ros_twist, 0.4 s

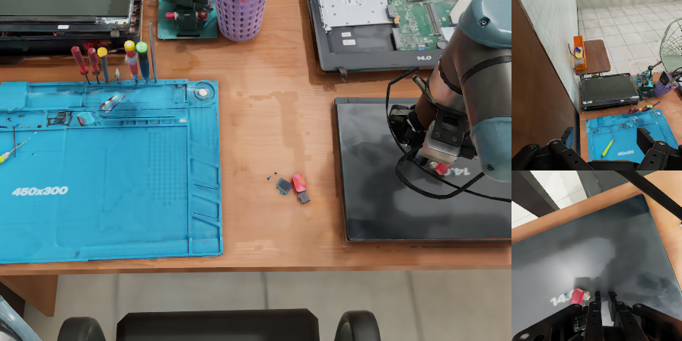R 388 -264 38, 0 0 -100, 38 92 0, 14. L 378 413 459, 55 -4 -83, -12 -99 -3, 88. Camera -11 22 835, 42 -5 -90, -3 -100 4

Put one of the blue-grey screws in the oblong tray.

right_twist: {linear: {x: 0.000, y: 0.000, z: -0.004}, angular: {x: 0.00, y: 0.00, z: 0.00}}
right_gripper: {position: 0.014}
left_twist: {linear: {x: 0.000, y: 0.000, z: 0.000}, angular: {x: 0.00, y: 0.00, z: 0.00}}
left_gripper: {position: 0.088}
